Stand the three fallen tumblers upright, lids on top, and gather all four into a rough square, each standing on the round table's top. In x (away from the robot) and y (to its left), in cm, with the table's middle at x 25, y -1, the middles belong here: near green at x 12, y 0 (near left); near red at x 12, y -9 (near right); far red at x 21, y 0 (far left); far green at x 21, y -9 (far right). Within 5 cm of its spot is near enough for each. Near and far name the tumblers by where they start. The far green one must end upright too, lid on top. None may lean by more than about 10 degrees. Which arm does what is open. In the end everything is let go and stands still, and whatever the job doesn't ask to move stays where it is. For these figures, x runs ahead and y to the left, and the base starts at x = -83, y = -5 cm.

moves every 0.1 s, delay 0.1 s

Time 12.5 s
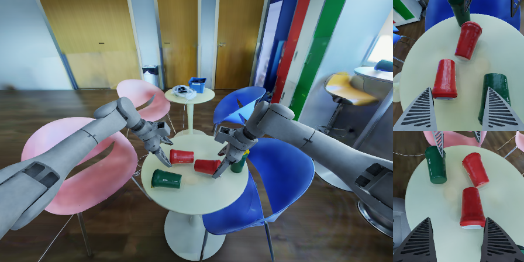C533 R524635384462589524529486595119e596577296 L470635402541587526505527404119e407560298 E500533

B522500500
B522500500
B522500500
B523500500
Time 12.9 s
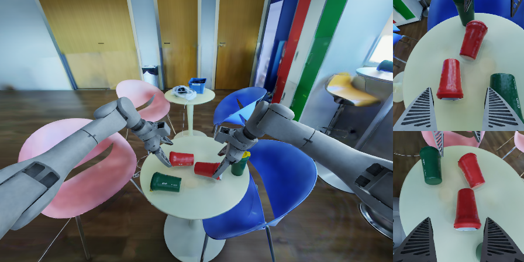C533 R523634385463589525530486594119e594576297 L469634404542587526504527404119e405558302 E500533

B523500500
B523500500
B523500500
B523500500
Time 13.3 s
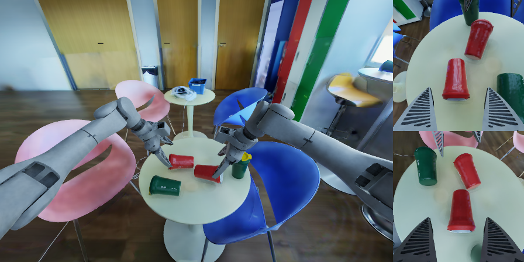C533 R524636382462589524529486595119e595579294 L469636401542587526504527404119e406561297 E500533

B523500500
B518500500
B513500500
B508500500
